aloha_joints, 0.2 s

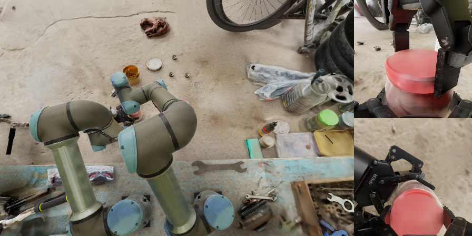R joints 114 -48 89 -130 -90 147, 558 218 107, -1 -1 -100, 85 -53 0, 78. L joints 106 -24 109 -200 -158 245, 560 211 54, 39 -85 -35, -91 -42 0, 85. Camera 73 -5 1132, 38 -4 -93, -5 -100 2
[1.843, -0.426, 1.910, -3.487, -2.752, 4.270, 0.97, 1.990, -0.836, 1.560, -2.276, -1.577, 2.561, 0.89]

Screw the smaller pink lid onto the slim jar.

[1.843, -0.410, 1.901, -3.494, -2.752, 4.269, 0.79, 1.990, -0.844, 1.564, -2.272, -1.577, 2.561, 1.00]
